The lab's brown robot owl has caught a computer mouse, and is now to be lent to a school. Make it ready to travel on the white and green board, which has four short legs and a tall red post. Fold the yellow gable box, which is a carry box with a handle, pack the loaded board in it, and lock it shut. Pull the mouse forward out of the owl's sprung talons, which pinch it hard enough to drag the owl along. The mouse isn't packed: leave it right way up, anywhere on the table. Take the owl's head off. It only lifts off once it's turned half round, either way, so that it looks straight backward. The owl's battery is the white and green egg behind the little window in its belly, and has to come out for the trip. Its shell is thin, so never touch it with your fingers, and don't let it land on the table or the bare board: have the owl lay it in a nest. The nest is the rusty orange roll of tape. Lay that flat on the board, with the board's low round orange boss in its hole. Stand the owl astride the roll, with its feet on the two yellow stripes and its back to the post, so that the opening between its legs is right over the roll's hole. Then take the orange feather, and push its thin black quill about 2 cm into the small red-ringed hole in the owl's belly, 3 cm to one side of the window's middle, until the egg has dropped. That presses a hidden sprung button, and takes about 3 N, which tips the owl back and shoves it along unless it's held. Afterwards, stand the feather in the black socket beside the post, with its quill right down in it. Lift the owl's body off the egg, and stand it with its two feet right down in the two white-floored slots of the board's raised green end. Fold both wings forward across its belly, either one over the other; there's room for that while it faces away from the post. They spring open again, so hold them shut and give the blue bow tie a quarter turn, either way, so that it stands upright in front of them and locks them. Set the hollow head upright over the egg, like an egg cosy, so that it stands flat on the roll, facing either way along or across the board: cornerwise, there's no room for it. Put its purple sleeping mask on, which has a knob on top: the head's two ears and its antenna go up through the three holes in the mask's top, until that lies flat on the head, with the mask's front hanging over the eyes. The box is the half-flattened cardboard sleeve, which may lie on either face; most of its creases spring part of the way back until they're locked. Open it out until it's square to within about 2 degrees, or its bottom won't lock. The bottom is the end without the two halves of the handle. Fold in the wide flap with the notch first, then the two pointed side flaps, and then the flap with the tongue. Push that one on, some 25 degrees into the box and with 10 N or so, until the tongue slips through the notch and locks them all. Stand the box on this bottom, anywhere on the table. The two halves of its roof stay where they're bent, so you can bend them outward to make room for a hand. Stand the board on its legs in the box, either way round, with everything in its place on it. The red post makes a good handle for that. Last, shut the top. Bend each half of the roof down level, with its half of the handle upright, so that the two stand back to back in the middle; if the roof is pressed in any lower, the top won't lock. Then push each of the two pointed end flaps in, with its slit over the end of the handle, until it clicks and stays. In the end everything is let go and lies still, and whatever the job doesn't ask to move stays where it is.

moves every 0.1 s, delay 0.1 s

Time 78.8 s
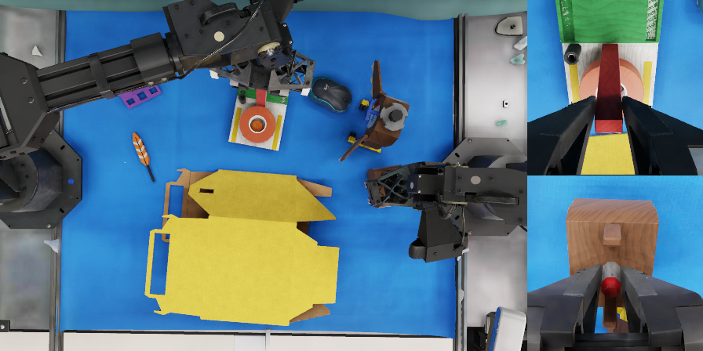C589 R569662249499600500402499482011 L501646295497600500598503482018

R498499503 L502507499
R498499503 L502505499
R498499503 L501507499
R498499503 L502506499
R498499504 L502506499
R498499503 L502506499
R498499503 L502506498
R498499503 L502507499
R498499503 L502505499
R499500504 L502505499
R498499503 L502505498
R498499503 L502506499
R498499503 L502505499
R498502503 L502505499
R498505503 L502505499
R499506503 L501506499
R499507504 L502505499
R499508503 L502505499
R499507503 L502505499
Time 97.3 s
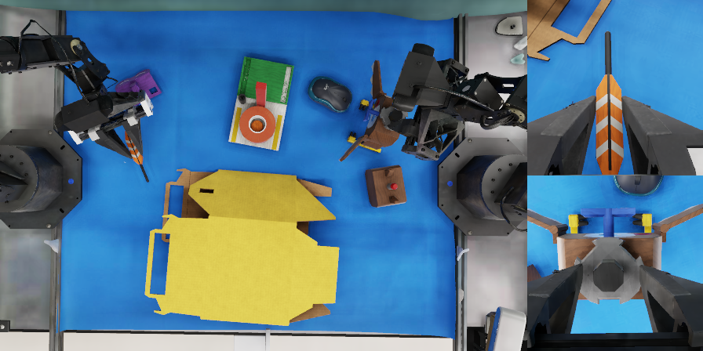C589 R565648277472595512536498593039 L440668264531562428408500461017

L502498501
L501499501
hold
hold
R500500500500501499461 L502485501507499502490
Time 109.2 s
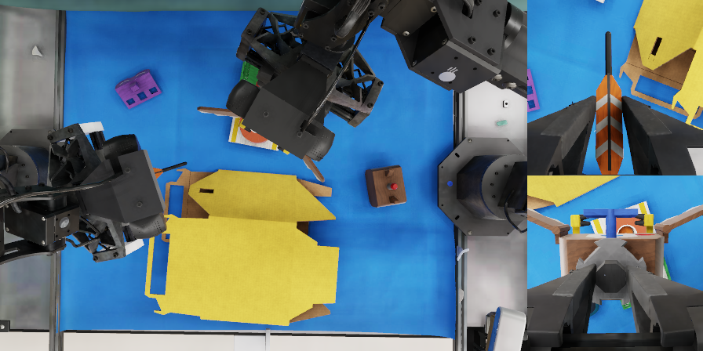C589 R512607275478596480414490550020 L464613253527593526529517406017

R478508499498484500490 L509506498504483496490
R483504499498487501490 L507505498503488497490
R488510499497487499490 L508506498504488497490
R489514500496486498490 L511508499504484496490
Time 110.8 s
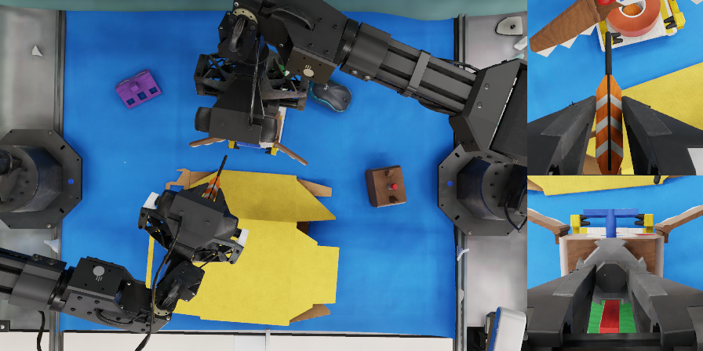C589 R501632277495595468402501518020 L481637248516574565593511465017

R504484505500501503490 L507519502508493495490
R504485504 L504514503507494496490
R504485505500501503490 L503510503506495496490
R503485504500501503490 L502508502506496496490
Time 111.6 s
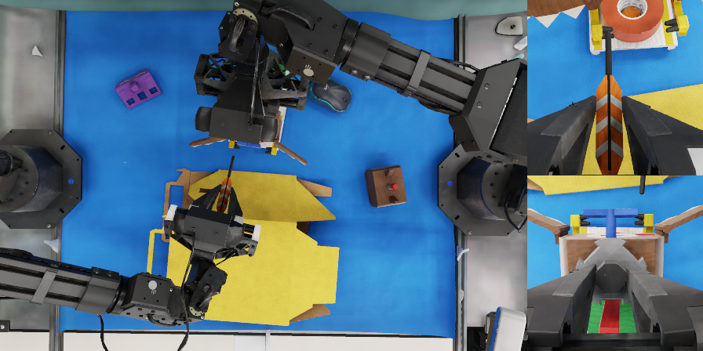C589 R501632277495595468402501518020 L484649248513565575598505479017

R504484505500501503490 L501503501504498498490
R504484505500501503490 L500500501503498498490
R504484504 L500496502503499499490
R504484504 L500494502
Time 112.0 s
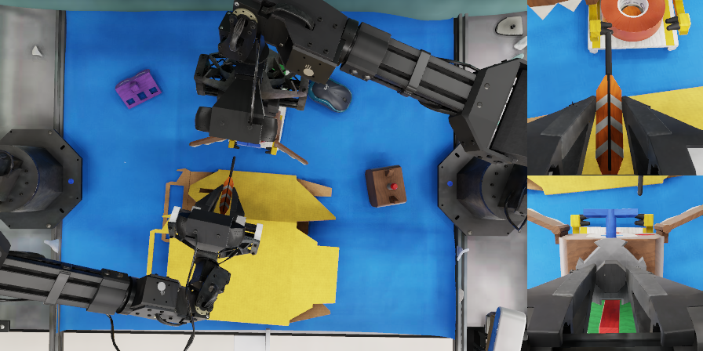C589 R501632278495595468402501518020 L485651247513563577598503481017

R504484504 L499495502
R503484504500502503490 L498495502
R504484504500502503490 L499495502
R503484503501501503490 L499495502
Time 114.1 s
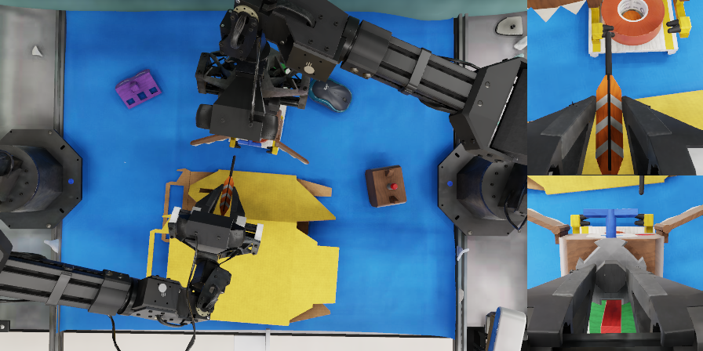C589 R501632278495595468402501519020 L485651248513562578598504481017

R503485503501501503490 L499498501
R502484503501501503490 L499498501
R502484503501501503490 L498498501
R502485503501501503490 L498498501
R502484503501501503490 L498498500
R502485502501501503490 L499498501
R502484503501501503490 L499498501
R502485502501501503490 L499498502
R502485502501501503490 L499498501
R502484503501501503490 L499498501
R502484502501501503490 L499498501
R502485502501501503490 L499498501
R502485503501501503490 L499498501
R501484502501501503490 L499498501
R502484503501501503490 L499498500
R502485503501501503490 L499499501
R501485502501501503490 L499499501
R501485502501501503490 L499498500
R502486505501501505490 L499498501
R503489507502502506490 L499498501
R504489507502502505490 L499498501
R505487507502502506490 L499498500
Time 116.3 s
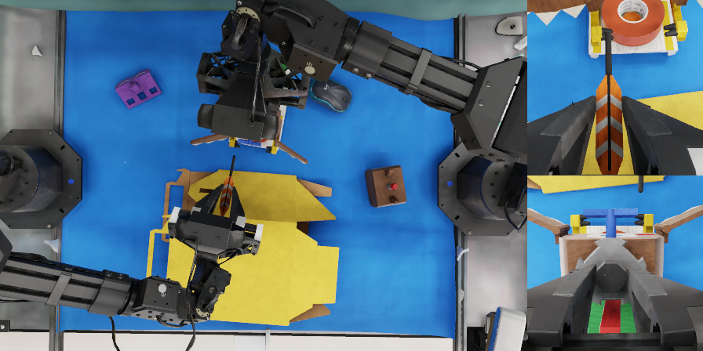C589 R501634278494595468402500519020 L485651248513561578598504481017

R505488507502501506490 L499498500
R505487508502501506490 L499498501
R504485506502502505490 L499499501
R503484504502502504490
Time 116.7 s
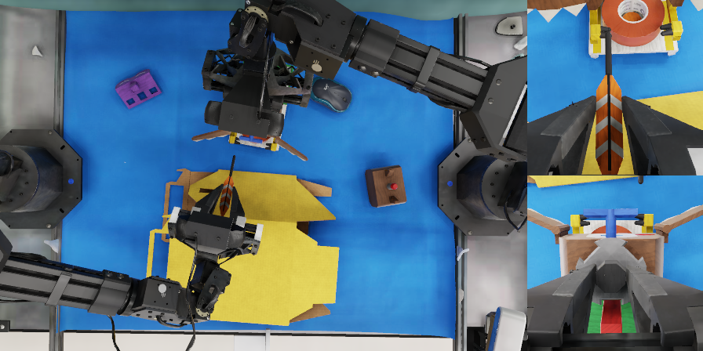C589 R502636280491595469402498520020 L485651248513561578598504481017

R503482503502501504490 L498499501
R503483503501501504490
R503482502501501504490 L499498500
R503482503501501504490
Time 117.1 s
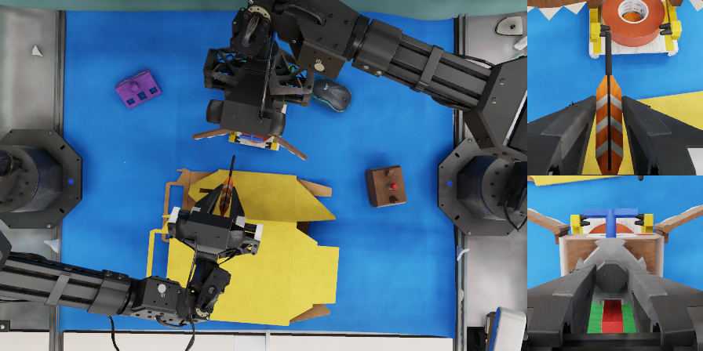C589 R502636280491595469402497521020 L485650248513561578598504481017

R502482502501500503490
R502482503501501503490
R502482503501501504490
R501483503501501504490
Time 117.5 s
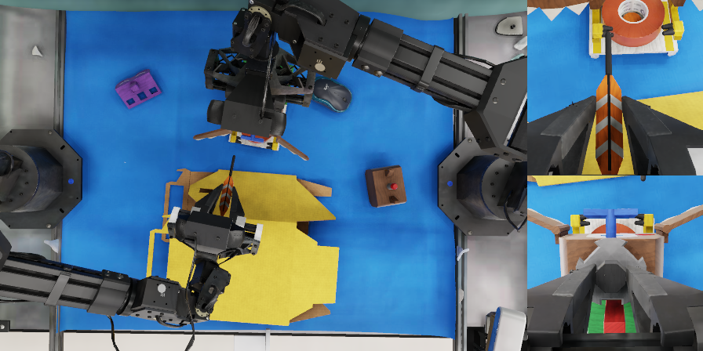C589 R503636280491595469402498521020 L485650248513561578598503481017

R501482502501501504490
R502483502501500504490
R501482502501500504490
R501482502501501504490
R502483502501501503490
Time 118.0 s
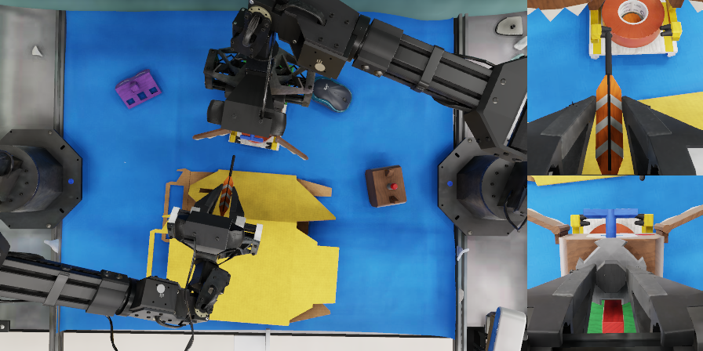C589 R502636280491595469402497520020 L485650248513561578598503481017

R502483503501501503490
R502483503501501504490
R502483503501501504490
R502482503501501504490
R502482503501501503490
R502482503501501503490
R502483503501501504490
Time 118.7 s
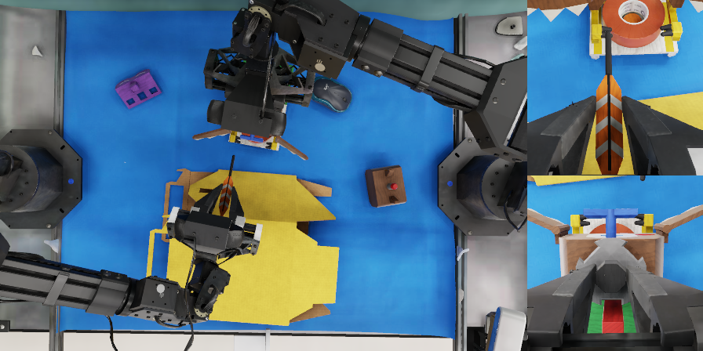C589 R502636280491595469402497520020 L485650248513561578598503481017

R501483503501501504490
R501482502501501504490
R502482502501501503490
R502482502501501503490
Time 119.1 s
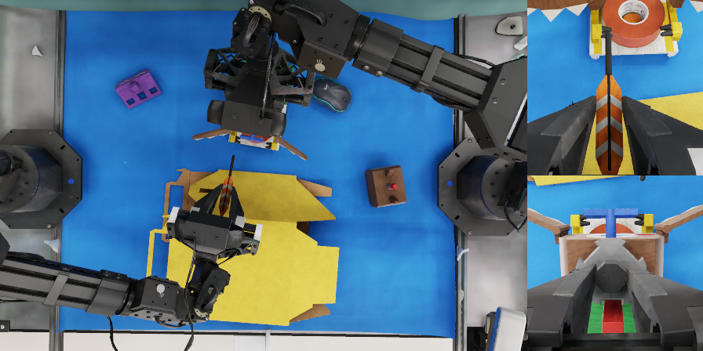C589 R502636280491595469402497520020 L485650248513561578598503481017

R501482502501501504490
R501483503501501504490
R501482502501501504490
R501482502501501504490
R502482503501501504490
R502487503501501504490
R501491502501501504490
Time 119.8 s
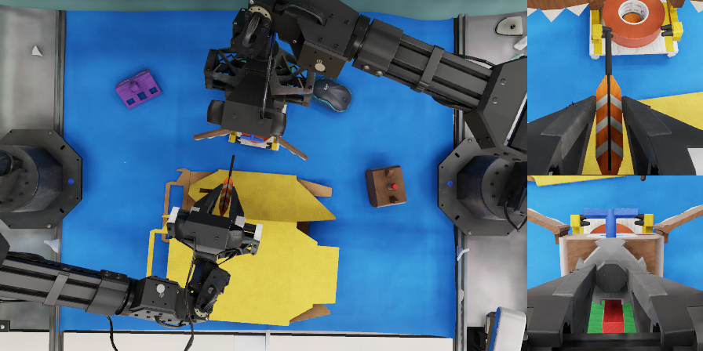C589 R502636280491595469402497520020 L485650248513561578598503481017

R501494502501501503490
R502495502501501503490
R502496501501500503490
R502495502501500503490
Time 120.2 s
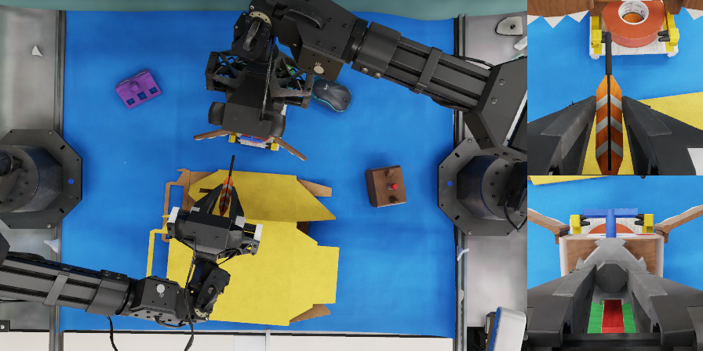C589 R502639280490595469402497521020 L485650248513561578598503481017

R501493502501501503490
R501494502501501503490
R501495501501501503490
R501495500501500503490
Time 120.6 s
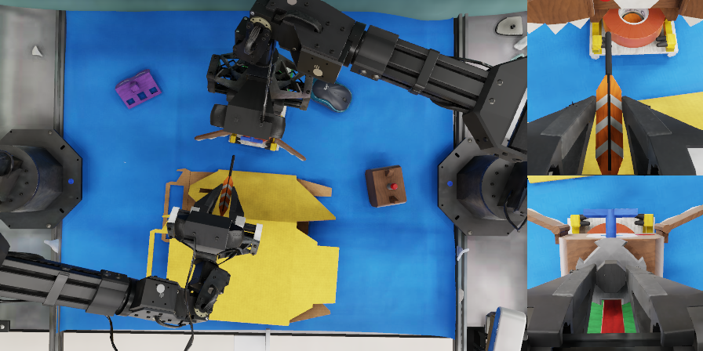C589 R502642280490595470402496521020 L485650248513561578598503481017

R501492501501500503490
R501490501
R501489501
R501489501
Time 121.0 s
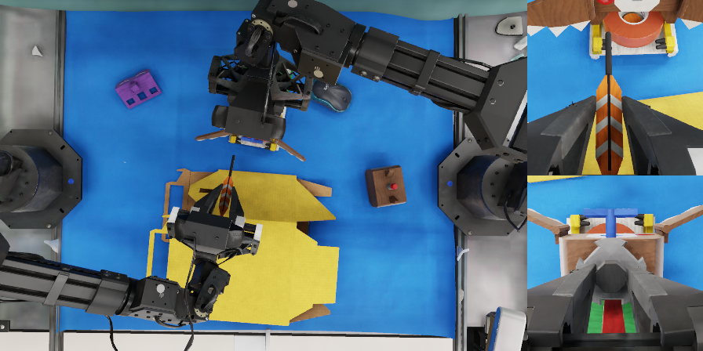C589 R502642280490595470402496521020 L485650248513561578598503481017

R501490501
R501490501
R501491500
R501491501
R501491501
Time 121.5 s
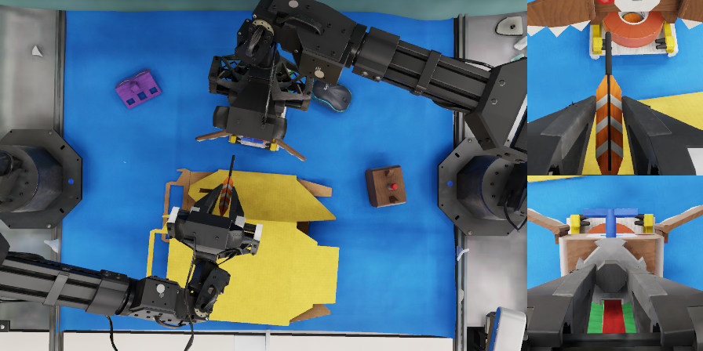C589 R503642280489595470402495521020 L485650248513561578598503481017

R501491502
R500491501
R501491501
R501491502
R500491502
R500491501
R500492501 L501504506
R501493502 L501507511500501501490
R501493501 L501509514
R501494502 L502507513
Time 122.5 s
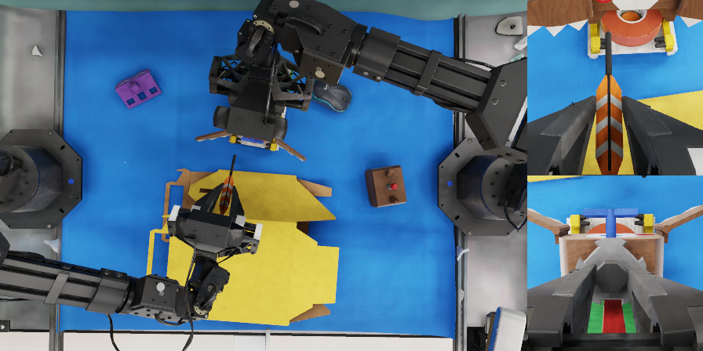C589 R503642280489595470402495521020 L485651249514562578598504480017

R501494502 L502505513
R500493501 L501505512
R500493501 L501505512500499502490
R501493502 L501505511
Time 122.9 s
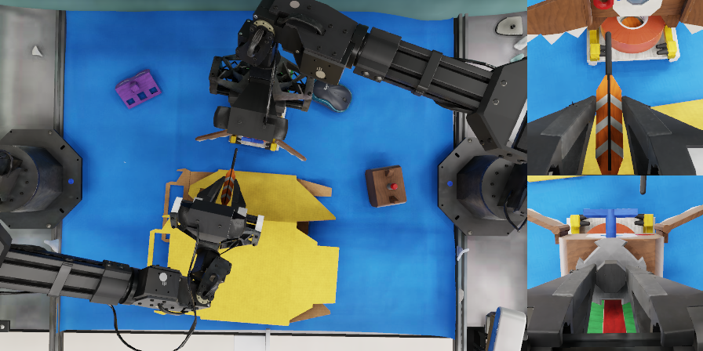C589 R503642280489595470402495521020 L486652252514562577598503480017

R500493502 L500503511
R500493501 L501504511
R500493502 L500502509
R500493501 L500502506
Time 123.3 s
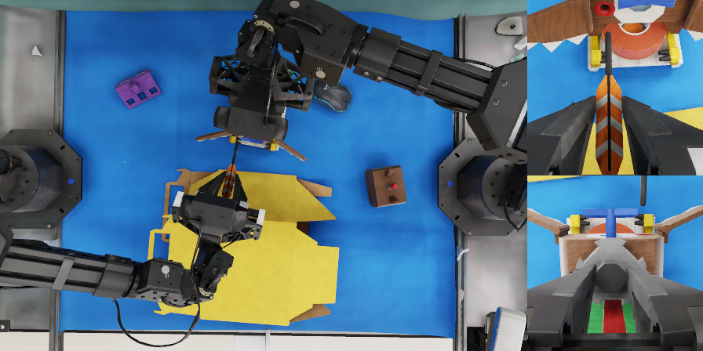C589 R503642280489595470402495521020 L486653254513562577598504480017

R500493501 L500502504
R500493502 L500502504
R500493502 L500502504
R501493502 L500502504
R500493502 L500502504
R500493501 L500502504
R500493501 L500502503
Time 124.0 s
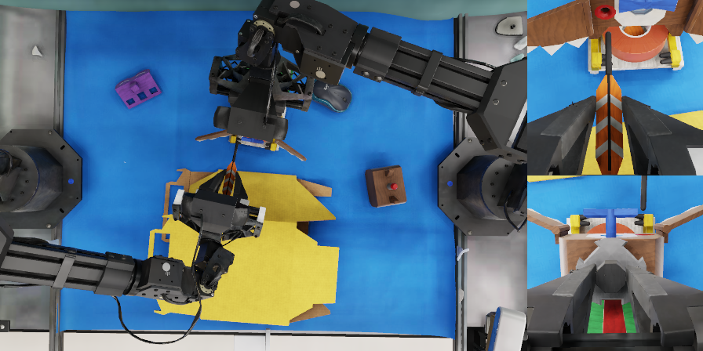C589 R503642280489595470402495521020 L486653255513562577598504480017

R500493502 L499502502
R500494502 L499502502
R500493501 L500501501
R500494502
R500493502
R500494501
R500494502
R500495501
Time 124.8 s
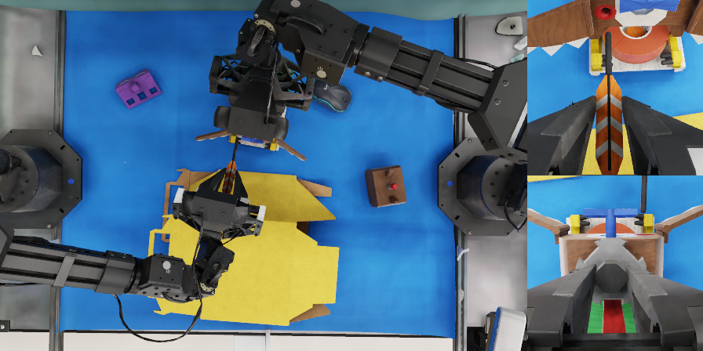C589 R503642280488595470402495521020 L486653255512562577598505480017

R500496501
R500497500
R500497501
R500497500
R500497500
R500497500
R500497500
R500497500
R500497500
R500497500
R500497500
R500497500
R500497500
R501497501
R500498500
R500497500
R500500500 L500500501
R500505500 L500499503
R500507500 L501498504
R501508500 L500499505
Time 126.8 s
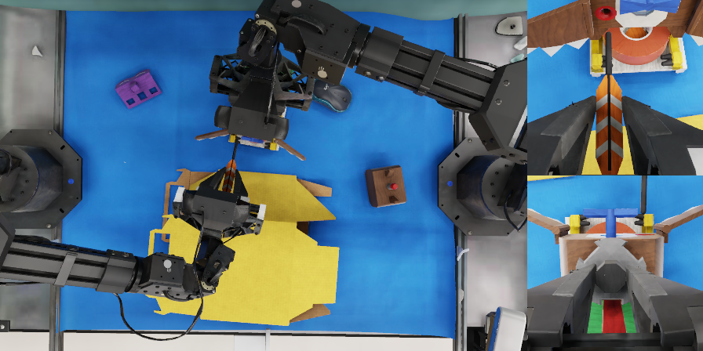C589 R503642280488595471402494521020 L486653256512562578598505481017

R500507500 L500499503
R500507500 L501498502499499500490
R501507500 L500497503
R501507499 L500497504
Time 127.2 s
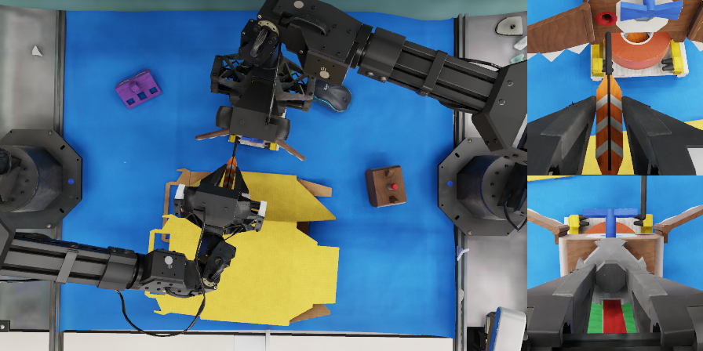C589 R503642280487595471403493521020 L486653257511562578598506481017

R501507500 L501497504
R500505500 L501497502
R500502500 L501497500
R500502500 L501497499
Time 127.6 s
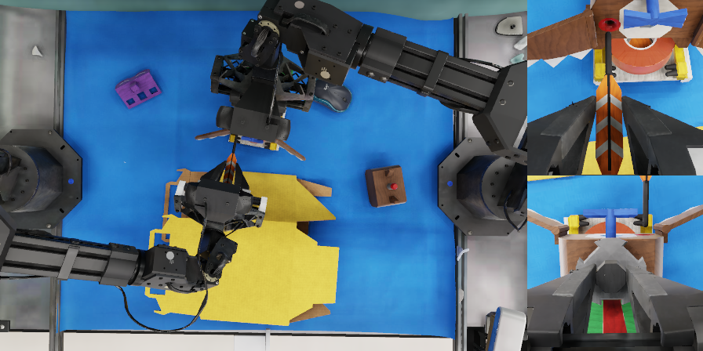C589 R503642280487595471403493521020 L486653259510562578598507482017

R500502501 L501497499
R500503501 L501497499
R500502501 L501497499
R500503501 L501496499
R500503501 L500497499
R499502500 L500497499
R500503501 L501496499
R500503500 L501496499
R500503501 L501496499
R500503501 L501496499
R500502501 L501497499
R499503500 L501498499
R500502501
R500503501
R500502501
R500502501 L501499502
R500503501 L501499506
R500503501 L501500509
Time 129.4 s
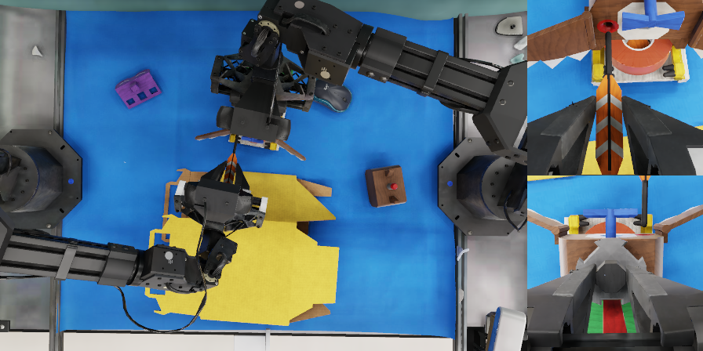C589 R503642280487595471403493521020 L487653259511562577598506482017

R500502501 L501500510
R500502501 L500501510
R500503501 L500501510
R500503500 L500501512
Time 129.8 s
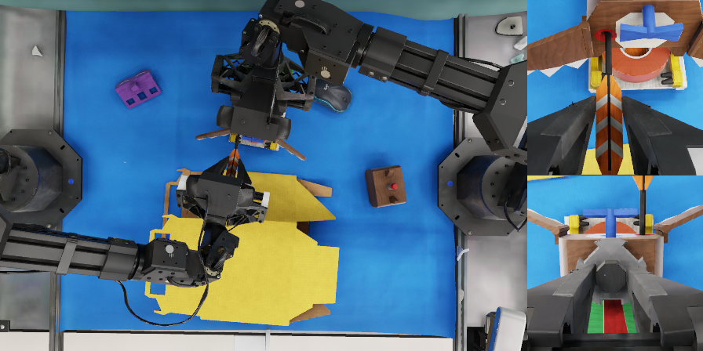C589 R503642281487595471403493521020 L488652261511563577598505482017

R498503498 L500501512
R498503497 L500501513
R498502496 L499501514
R498502495 L499500516
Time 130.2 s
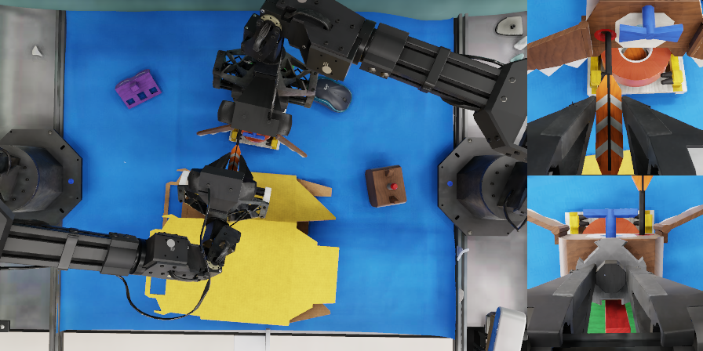C589 R504642282487595471403493522020 L488653263511563576598505482017

R497502494 L499500517
R497502492 L499500515
R496502491 L499499513
R496502491 L498499512
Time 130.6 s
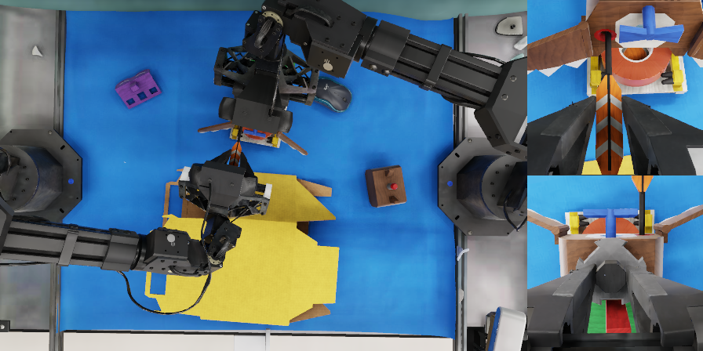C589 R504642283487595472403493523020 L488653264512564576598505481017

R496502491 L498500512
R495502491 L499499511
R495502490 L498499512
R496502491 L498499511
R496503491 L498499512
R496502491 L499499512
R495502490 L498500511
R496503491 L498499512
R495502490 L498499511
R495502490 L498499511
R495502490 L498499511
R495503490 L498499512
R495502490 L499499510
R496502491 L499500502
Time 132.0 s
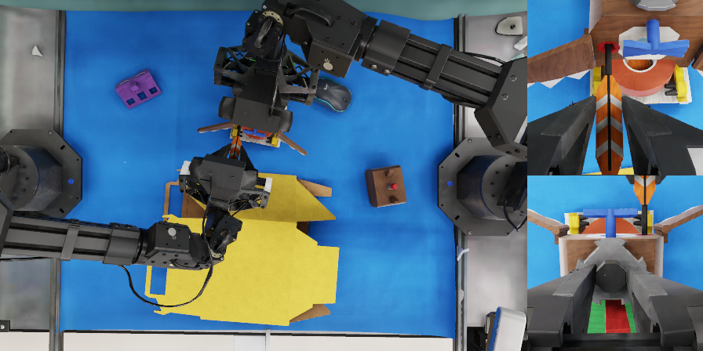C589 R504642283487595472403493523020 L488653267511563577598505482017

R496502490
R497503491
R497502491
R497502491
R496502490
R497503491
R497503491
R497503491
R496502491
R497502491
R497502491
R497503491
R497502491
R497502491 L500500501
R497503491 L501500503
R497503492 L501500503
R497503492 L500500503
R497503492 L501500502
R497503492 L501500502
R497503492 L501500502
R497503491 L500500503
R497503492 L500500503
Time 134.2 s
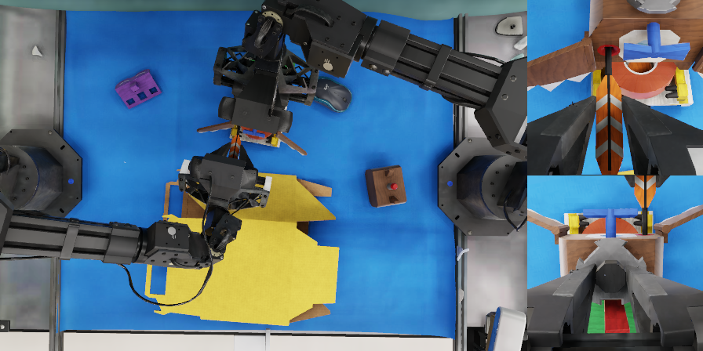C589 R504642283486595472403493523020 L488653267511562577598506482017

R497503493 L501500502
R498502493 L501500503
R498503493 L501500502
R498503493 L501500503
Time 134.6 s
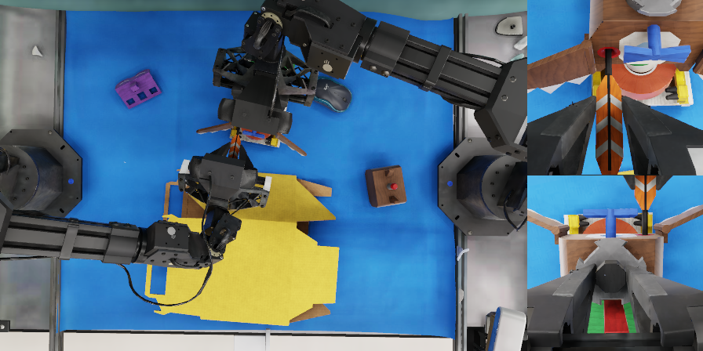C589 R504642283486595472403493523020 L488653267511562577598506482017

R498503493 L501500502
R498503494 L501500502
R498503494 L501500502
R498503494 L501500502
R497502494 L501500502
R498503494 L501500502
R498503494 L501500503
R498502495 L501500502
R498503495 L501500502
R498502494 L501501502
R498502495 L501500502
R498503495 L501500502
R498502494 L501500502
R498502495 L501500502
R498502495 L501500504
R498502495 L501500506
R498503494 L501501505
R498502495 L501499503
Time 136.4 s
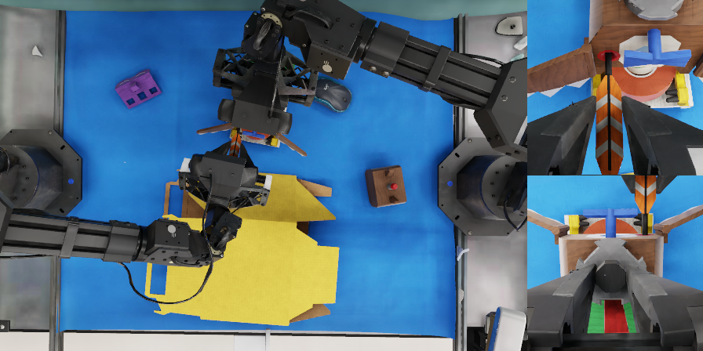C589 R504642283487595472403493523020 L488653268511563577598506481017

R497502494 L501500503
R497502494 L500500503
R498503494 L501500503
R497503493 L501500503
R497502495 L500500503
R497502494 L501500503
R498503494 L501500503
R498503494 L501500503
R498502494 L500500503
R497502494 L501500503
R497502494 L500500502
R498503494 L500500502
R497503494
R497503494 L499500497
R498503494 L498500493
R497503494 L497500488
R498503494 L497500483
R498503495 L496501479
R499503497 L496501477
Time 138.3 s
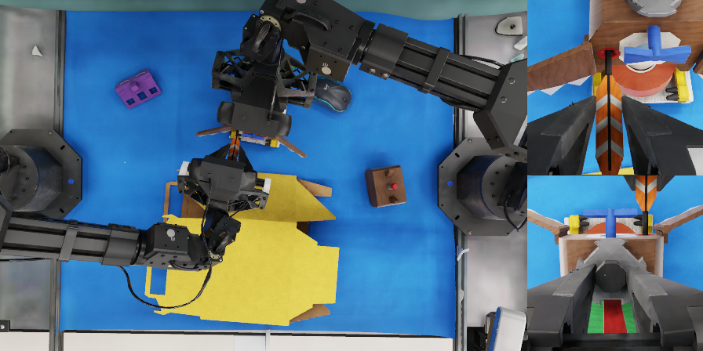C589 R503642282487595471403493522020 L488653266511562577598506481017

R499503499 L494494472498501499490
R500503501 L492489465495503499490
R502504504 L491474471489508496490
R504505508 L491460479485513494490
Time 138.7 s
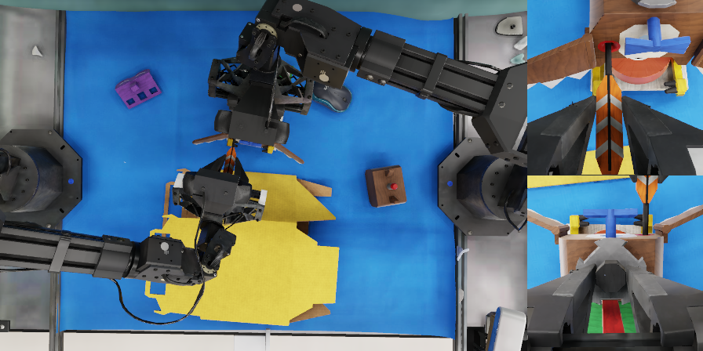C589 R502641278486594469402492520020 L486651261511565575598505481017

R505506513501502498490 L489451487484516491490
R506506514501503498490 L487452492485517490490
R505506512501503498490 L482460496486517490490
R505505513501503498490 L479466498486517491490
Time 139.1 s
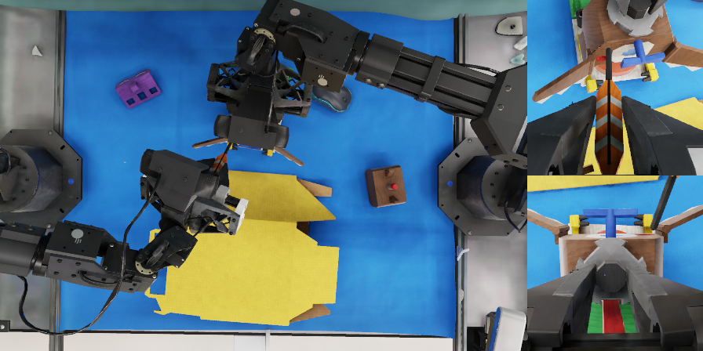C589 R501642277487594470402492519020 L482633259531574560593490464017

R505505513501503498490 L477468498488518489490
R504504512500503499490 L477471498490518488490
R504505512500503499490 L476474499493518486490
R504505512500503499490 L476478500495518486490
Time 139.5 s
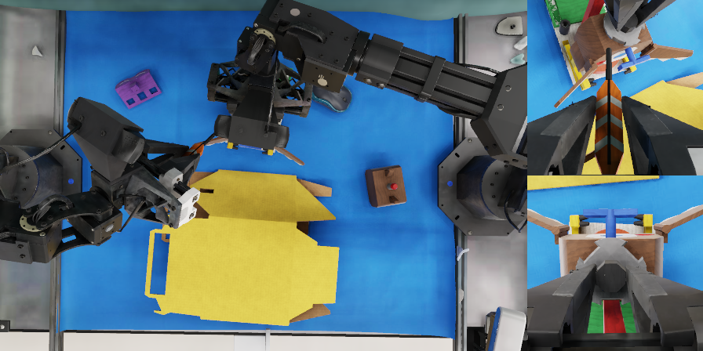C589 R502642278487594470402492519020 L474619263553574542581472448017

R504504512500503499490 L476481502498517485490
R505504512500503498490 L478482503500516484490
R505504512500503498490 L480486505504514484490
R504505512500503499490 L483489506506513484490
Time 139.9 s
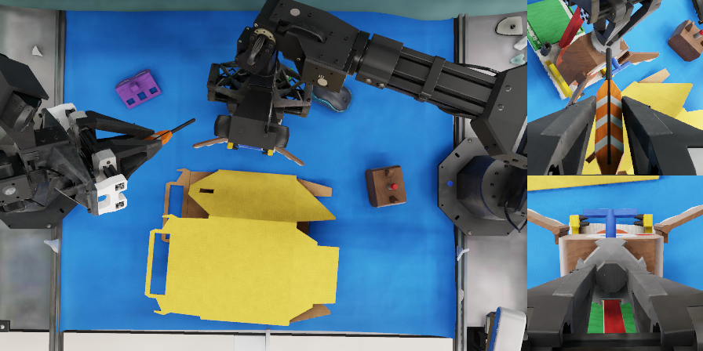C589 R502642277487594470402493519020 L464609268574560531562458434017

R504505512501503499490 L490493509510511485490
R504504512501503499490 L496496513512508487490
R504504512500503499490 L504501517514506489490
R504504512500503499490 L508506520516504491490
